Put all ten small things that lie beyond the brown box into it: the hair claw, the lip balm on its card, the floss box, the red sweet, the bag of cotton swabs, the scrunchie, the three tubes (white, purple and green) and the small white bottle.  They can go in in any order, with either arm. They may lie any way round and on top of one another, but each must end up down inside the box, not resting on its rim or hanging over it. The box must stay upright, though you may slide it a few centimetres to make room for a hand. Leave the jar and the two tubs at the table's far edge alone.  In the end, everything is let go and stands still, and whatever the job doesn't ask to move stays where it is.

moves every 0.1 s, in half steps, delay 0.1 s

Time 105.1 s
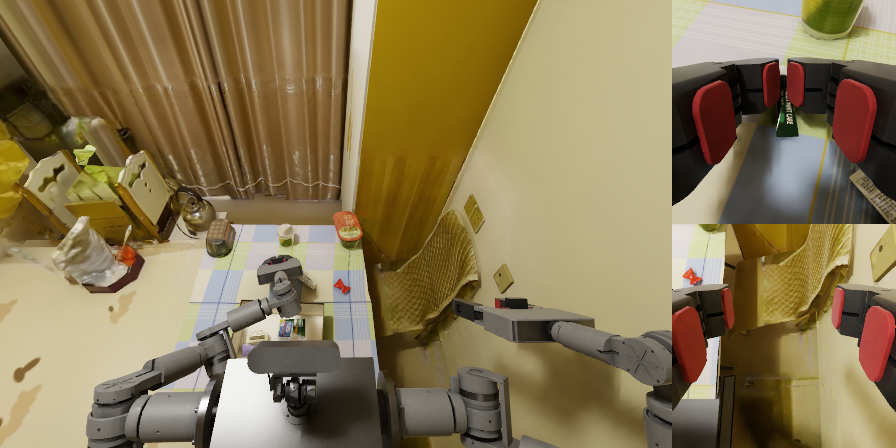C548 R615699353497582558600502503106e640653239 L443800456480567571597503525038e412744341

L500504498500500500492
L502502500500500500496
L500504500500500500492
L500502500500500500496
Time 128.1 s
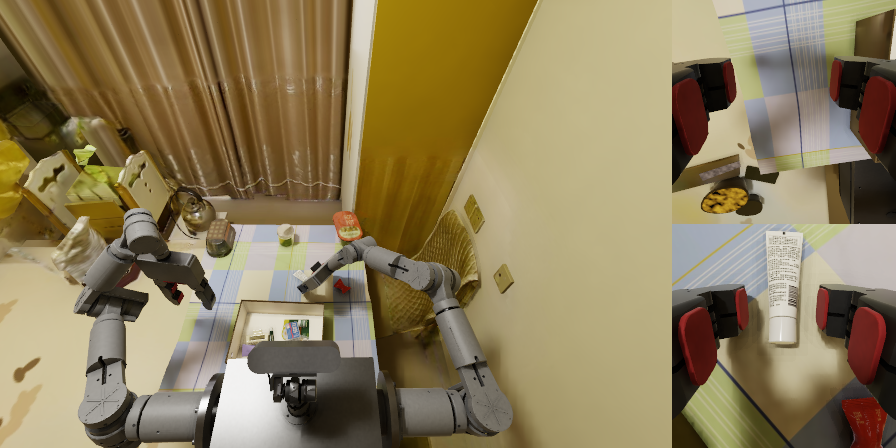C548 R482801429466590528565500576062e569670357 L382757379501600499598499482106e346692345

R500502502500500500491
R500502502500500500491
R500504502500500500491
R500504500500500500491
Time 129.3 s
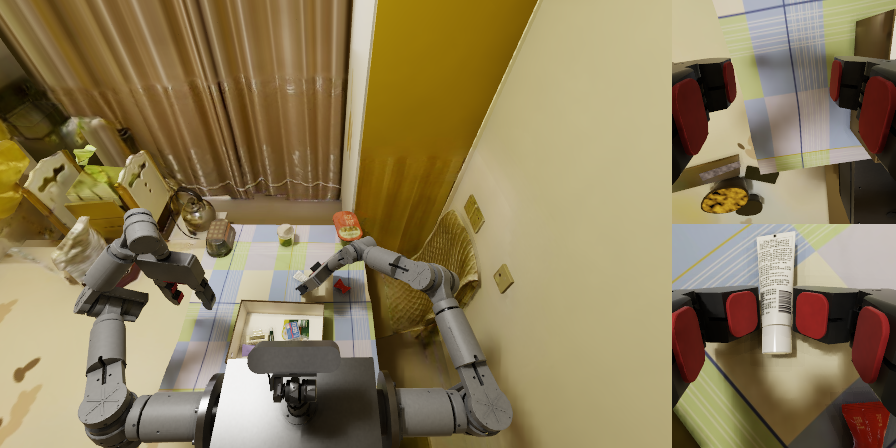C548 R482802430465589528564501577003e570672358 L382757379501600499598499482106e346692345

hold
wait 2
R495488495
R494474490500498500500
R489442479499494498500
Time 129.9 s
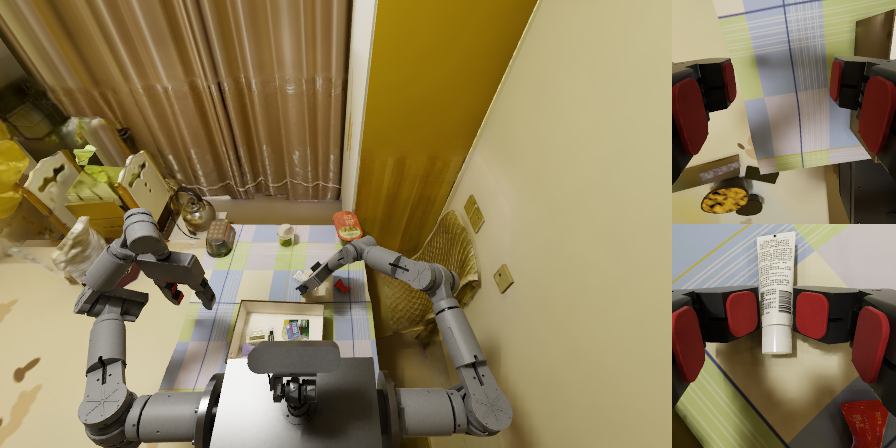C548 R482801429466590528564500577003e570670358 L382757379501600499598499482106e346692345

R482416471499492498500
R477398461500490498500
R472386454500488498500
R463388441498488500500
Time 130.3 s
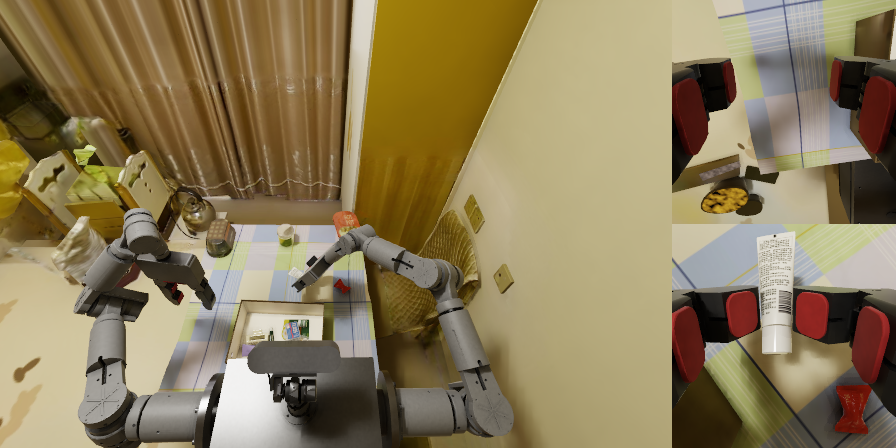C548 R478782423465590526559500581003e569660353 L382757379501600499598499482106e346692345

R458398430496488499500
R447424413496486499500
R440448399494486501500
R436472392493488502500
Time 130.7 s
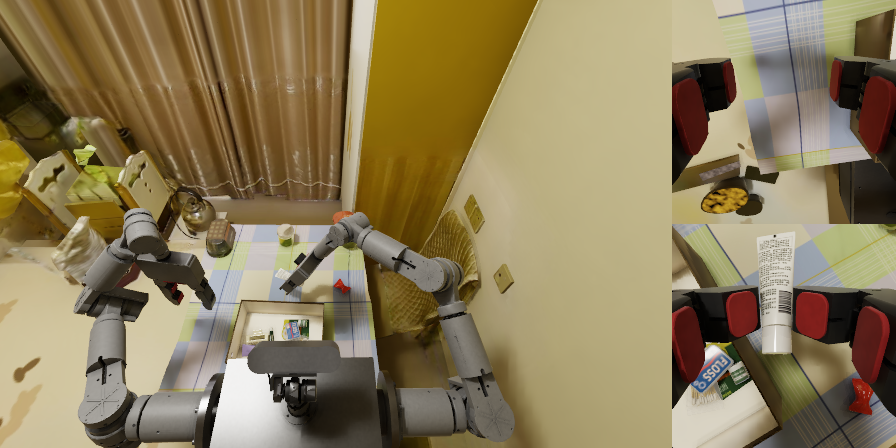C548 R468763407463591520551502586003e566650345 L382757379501600499598499482106e346692345

R433490387493488502500
R433502389494488501500
R433512387492488500500
R442544401495486503500e471520499
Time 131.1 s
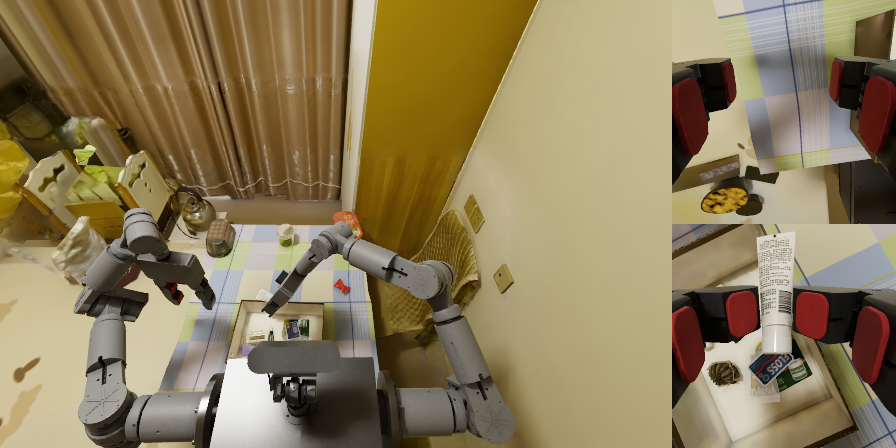C548 R454761382461591511543507590003e560648340 L382757379501600499598499482106e346692345

R447576413498484501500e473532510
R467590449500486500500
R484598471502488500500
R494584490504492501500
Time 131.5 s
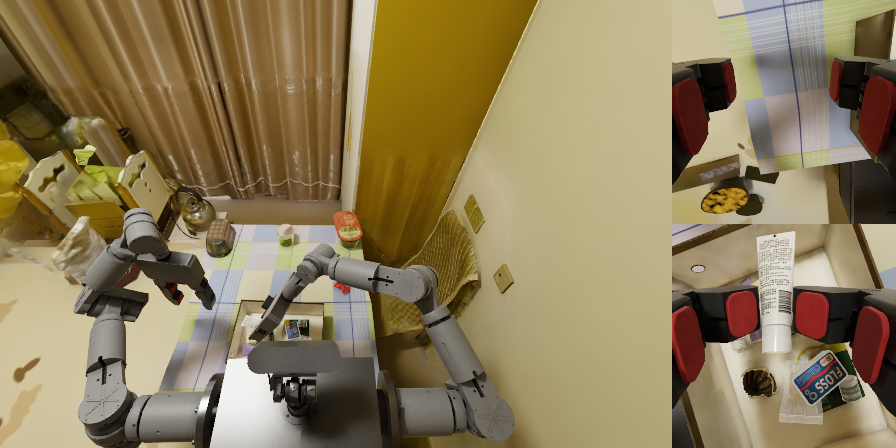C548 R444779366459591505532509594003e553655342 L382757379501600499598499482106e346692345

R499568498502494500500
R500544498
R499524498
R500512500
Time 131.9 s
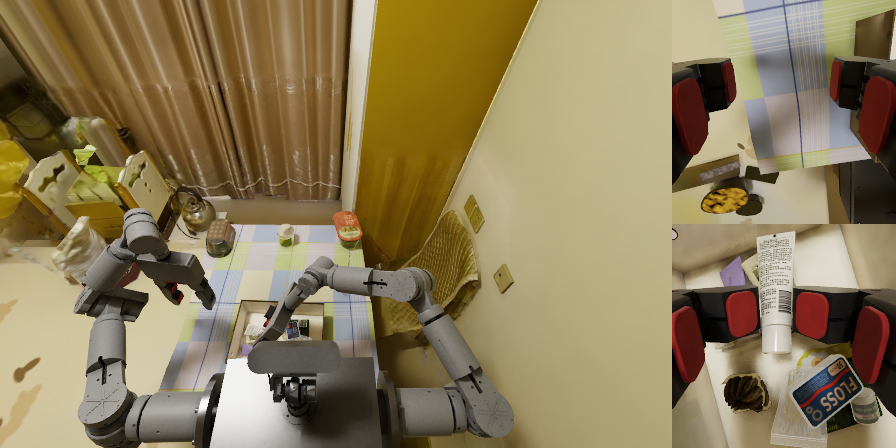C548 R444790365459591504529509595003e552660345 L382757379501600499598499482106e346692345

R498504500e502510509
Re502508507
hold
hold
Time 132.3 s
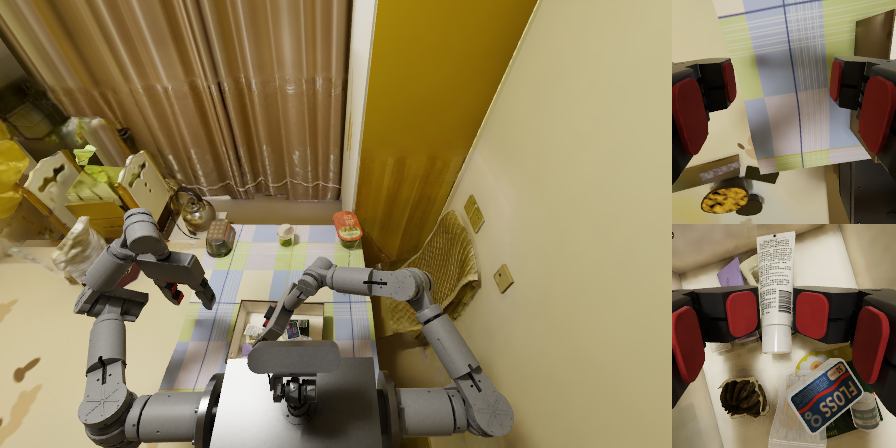C548 R444791365459591505529508595003e552662346 L382757379501600499598499482106e346692345

hold
R500498500500500500540
R500498500500500498540
R500496500500500500540
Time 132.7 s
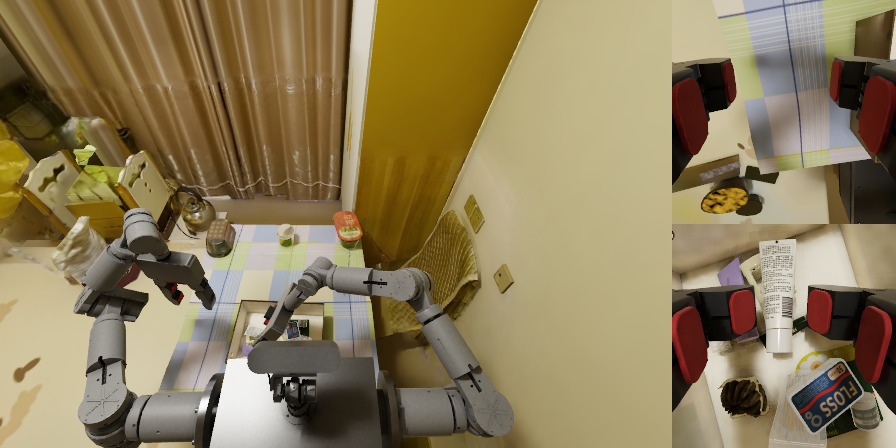C548 R444790365459591505529508595041e552662346 L382757379501600499598499482106e346692345

R502496500500500500540
R500480502502500500540e504484493
R500466500501502502526
R503430505501504506508
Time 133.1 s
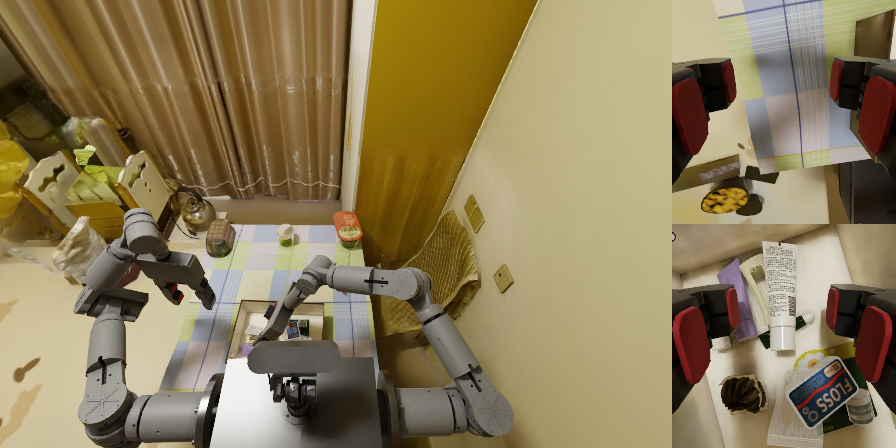C548 R444788366459591506529507595103e554660346 L382757379501600499598499482106e346692345

R508400508501506506500
R536392528501510506500
R564396549503512505500
R590432570504510501500
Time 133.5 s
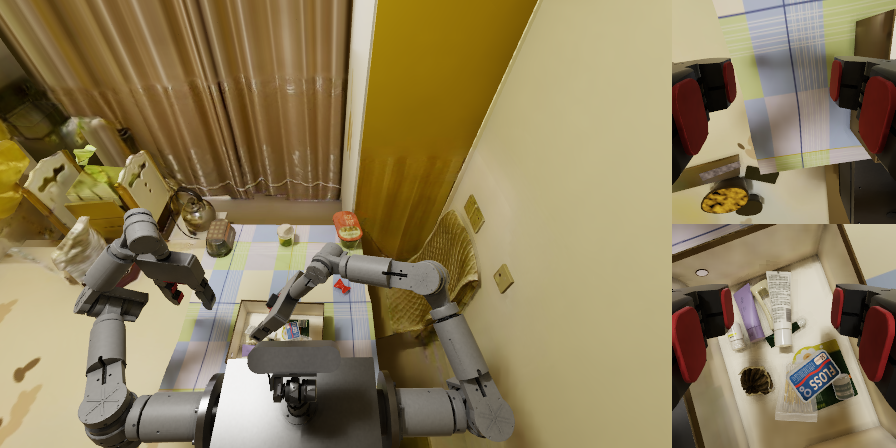C548 R451765371455589509536508593106e566649344 L382757379501600499598499482106e346692345

R605464584504510499500
R613488585503508497500
R615498586503508495500
R613498585503508495500e567492502
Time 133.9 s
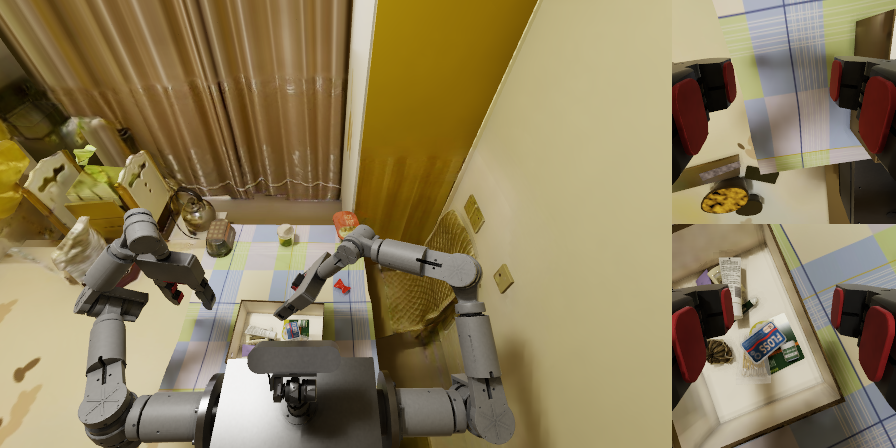C548 R471760386457589514541506591106e582644345 L382757379501600499598499482106e346692345

R615498586503508497500e565496502
R613508585503510497500
R611516585505510497500
R606542580504510499500
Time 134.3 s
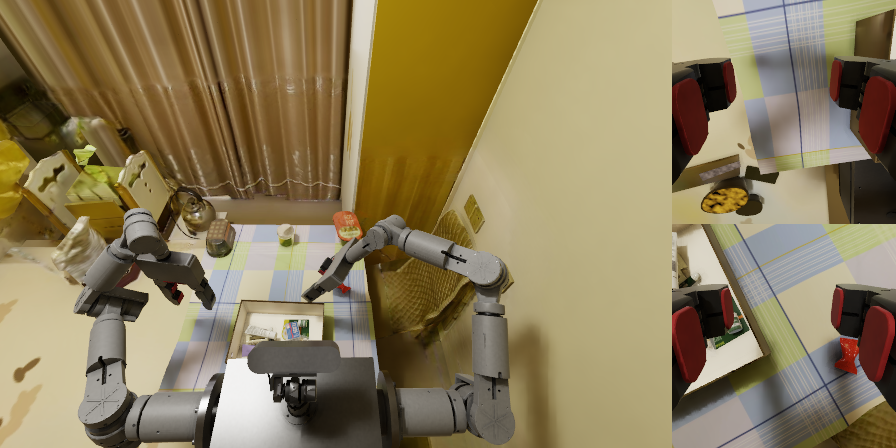C548 R498761406461590519547502588106e597645347 L382757379501600499598499482106e346692345

R599566576502510499500
R579580563502508499500
R565590547500506500500
R547578536502506500500
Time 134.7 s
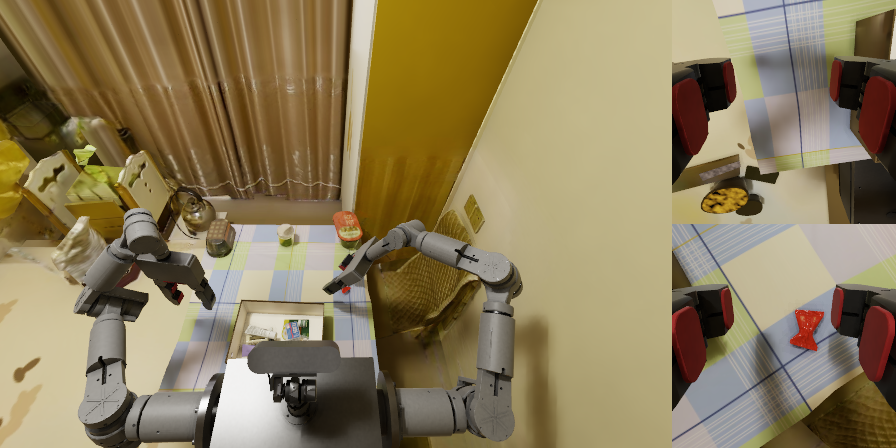C548 R514775418463590523552500586106e606651351 L382757379501600499598499482106e346692345

R534568523
R523542516500504500500
R513528507
R507512506
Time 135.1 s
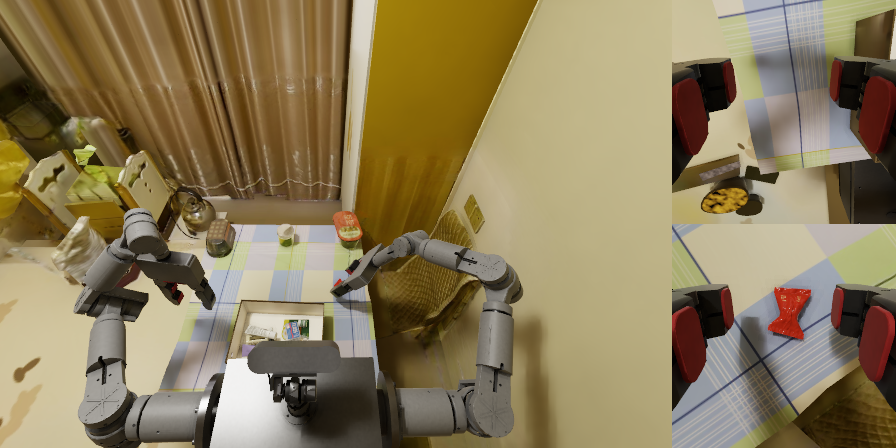C548 R521788422464590524554500584106e609658355 L382757379501600499598499482106e346692345

R501504502
hold
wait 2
R499512504
R496524507
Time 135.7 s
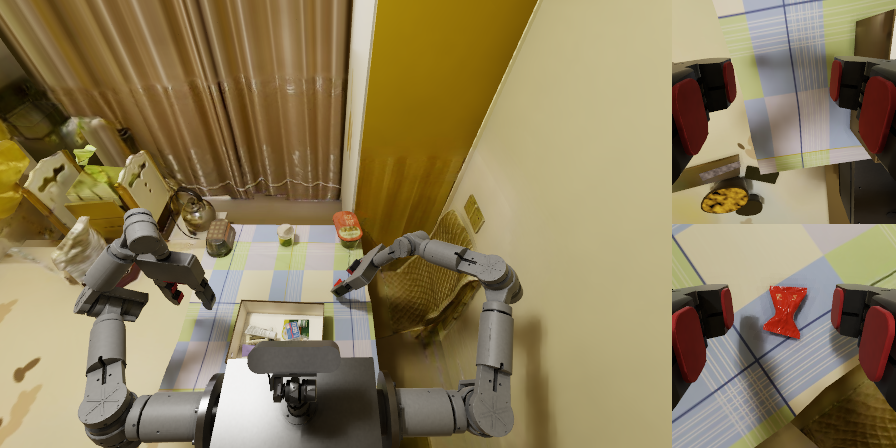C548 R521789424464590524555500584106e609660356 L382757379501600499598499482106e346692345

R494530507
R495534505498500501500
R495530505
R495526505
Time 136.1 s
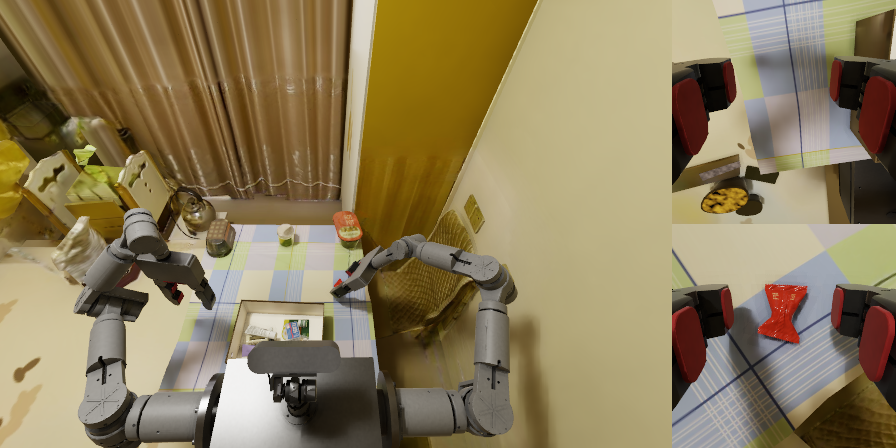C548 R521796425464590523554500584106e608664358 L382757379501600499598499482106e346692345

R495520503
R496516501
R498510501
R498506500
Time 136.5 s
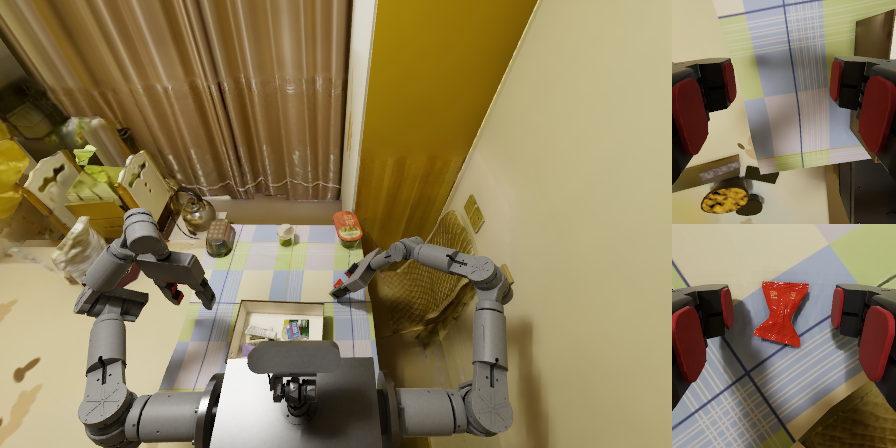C548 R520799426463590523555501584106e607667359 L382757379501600499598499482106e346692345

hold
hold
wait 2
R500502500500500500495
R500502500500500500495
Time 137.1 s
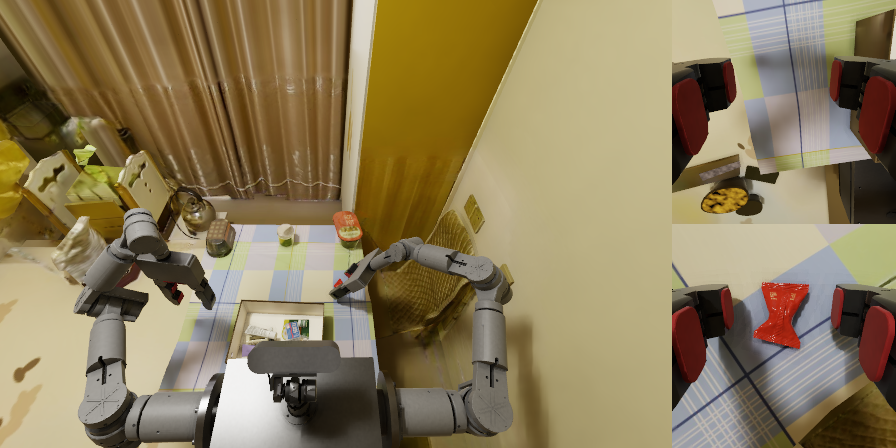C548 R519800426463590523555500584100e607667359 L382757379501600499598499482106e346692345

R498502500500500500492
R498504500500500500492
R498504500500502500492
R498504500500502500492
